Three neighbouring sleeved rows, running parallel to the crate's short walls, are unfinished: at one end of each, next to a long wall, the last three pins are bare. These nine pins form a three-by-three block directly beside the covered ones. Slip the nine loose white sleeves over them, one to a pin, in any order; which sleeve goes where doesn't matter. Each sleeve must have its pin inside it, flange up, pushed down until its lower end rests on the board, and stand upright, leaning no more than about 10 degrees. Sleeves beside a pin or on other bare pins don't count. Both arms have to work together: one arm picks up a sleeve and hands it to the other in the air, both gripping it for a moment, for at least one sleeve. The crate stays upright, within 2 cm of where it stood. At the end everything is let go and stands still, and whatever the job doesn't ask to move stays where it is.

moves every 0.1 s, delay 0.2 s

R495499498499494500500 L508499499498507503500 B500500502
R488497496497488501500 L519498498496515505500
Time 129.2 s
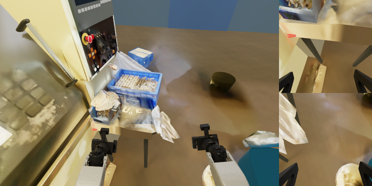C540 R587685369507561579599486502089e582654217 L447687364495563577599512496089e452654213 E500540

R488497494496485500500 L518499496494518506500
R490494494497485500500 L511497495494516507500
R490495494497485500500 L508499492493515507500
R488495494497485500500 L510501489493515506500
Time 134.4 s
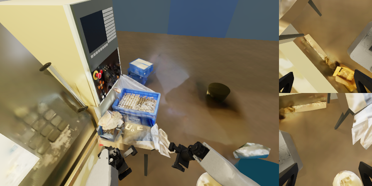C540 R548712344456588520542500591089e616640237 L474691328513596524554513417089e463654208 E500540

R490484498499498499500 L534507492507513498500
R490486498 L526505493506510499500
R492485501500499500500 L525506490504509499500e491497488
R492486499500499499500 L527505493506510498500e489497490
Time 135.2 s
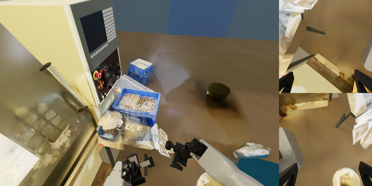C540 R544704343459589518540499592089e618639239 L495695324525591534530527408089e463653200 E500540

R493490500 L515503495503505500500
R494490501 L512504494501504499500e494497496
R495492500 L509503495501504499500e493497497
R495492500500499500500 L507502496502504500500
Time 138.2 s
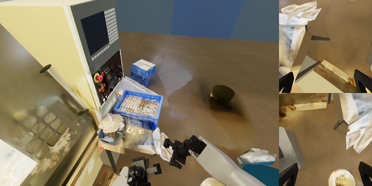C541 R542701340460590517538499592089e618641238 L504699319529588537519533407089e462654194 E500540

B519495505
B519495505
B519495506
B519495506
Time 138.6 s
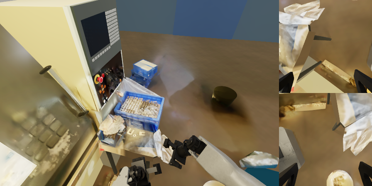C541 R539704341460590518539499592089e615644238 L501702321530588537518533407089e459657196 E500540

B519495506
B519495505
B519495505
B519495505
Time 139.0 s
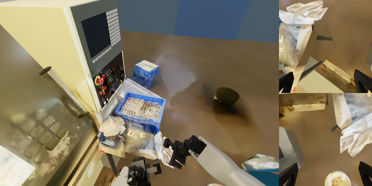C540 R541701344460590517538499592089e617641242 L503700324529588537519533407089e461655198 E500540

B519495505
B520495506
B520495506
B520495505
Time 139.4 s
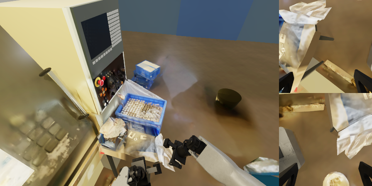C541 R545700342460590517538499592089e621640239 L507698321529588537519533407089e466653195 E500540

B519495505
B519495505
B519495506
B519495506
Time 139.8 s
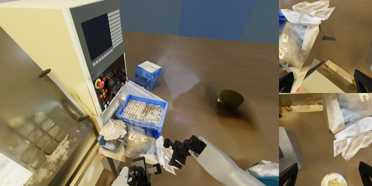C540 R543703344460590518539499592089e619643241 L505702324529588537518533407089e463657199 E500540

B519495506
B519495505
B519495505
B519495505
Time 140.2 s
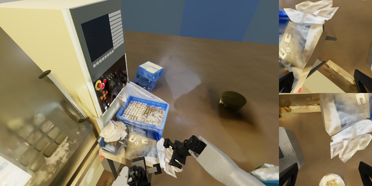C541 R541702340460590517538499592089e617642238 L502700319529588537519533407089e461655194 E500540

B519495505
B519495506
B519495506
B519495506
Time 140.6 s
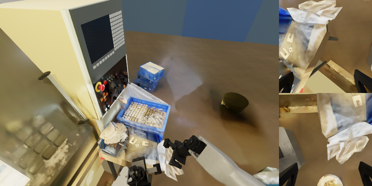C541 R540699339460590518540499592089e615639236 L502697319530588537518533407089e458652194 E500540

B519495505
B519495505
B519495505
B519495506
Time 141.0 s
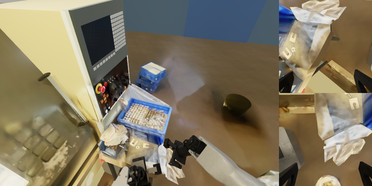C540 R539702342460590517538499592089e615642240 L501700321529588537519533407089e459655196 E500540

B519495506
B519495505
B519495505
B519495505
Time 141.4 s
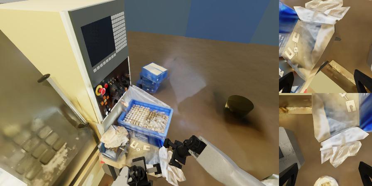C541 R541703342460590518539499592089e617643240 L503702322529588537518533407089e461657197 E500540

B519495506
B519495506
B519495506
B519495505
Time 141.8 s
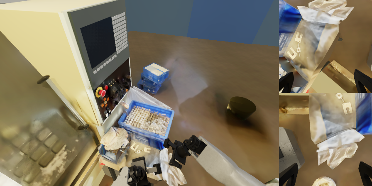C540 R544703344460590518539499592089e620643241 L506701323530588537518533407089e464657198 E500540

B519495505
B519495505
B519495506
B519495506
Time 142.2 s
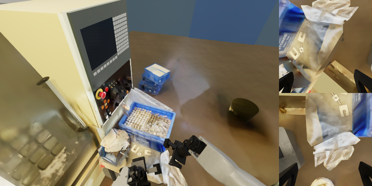C540 R540700343460590518539499592089e615640240 L502698323529588537519533407089e459654198 E500540

B519495505
B519495505
B519495505
B519494506
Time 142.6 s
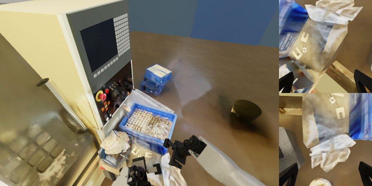C540 R541701342460590518539499592089e616641239 L503699321530588537518533407089e460654196 E500540

B519494506
B519494505
B519495505
B519495505
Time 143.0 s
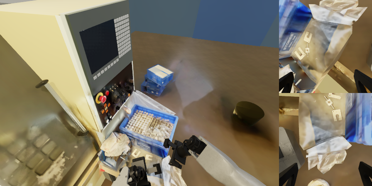C541 R546703342461590518541499591089e620643238 L508701322530588536517533407089e463656198 E500540

B519495506
B519495506
B519495505
B519495505
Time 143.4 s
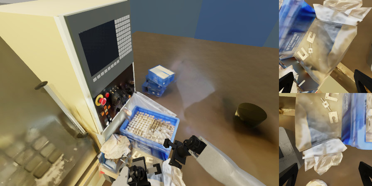C541 R541705345460590517538499593089e618645243 L503703324529588537519533407089e462659199 E500540

B519495505
B519495506
B519495506
B519495506
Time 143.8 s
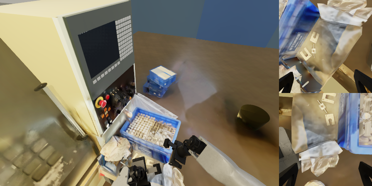C540 R541704339460590518539499592089e616644236 L503702319530588537518533407089e460657194 E500540

B519495505
B519495505
B519495505
B519495505
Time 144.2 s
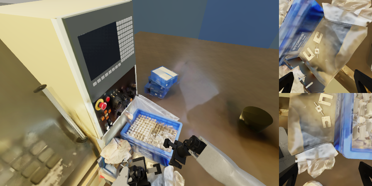C540 R541702341461590518540499592089e615642238 L503700321530588536517533407089e459655197 E500540

B519495506
B519495506
B518495506
B518495505
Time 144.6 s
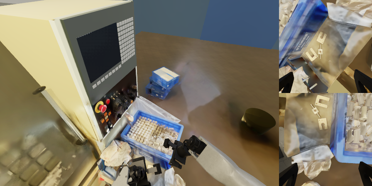C541 R539698339460590518539499592089e614638236 L501696319530588537518533407089e458652194 E500540

B518495505
B519495505
B519495506
B519495506
